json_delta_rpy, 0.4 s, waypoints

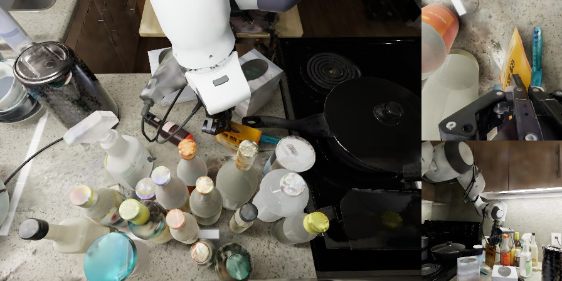R 683 -20 154, 3 20 -98, -92 39 5, 2. Camera 936 -54 592, -45 0 -90, 0 100 0

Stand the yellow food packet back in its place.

{"arm": {"position": {"x": 26.2, "y": 6.2, "z": -15.9}, "rotation": {"roll": 0.3, "pitch": 0.4, "yaw": 6.8}, "grip": 0.00}}
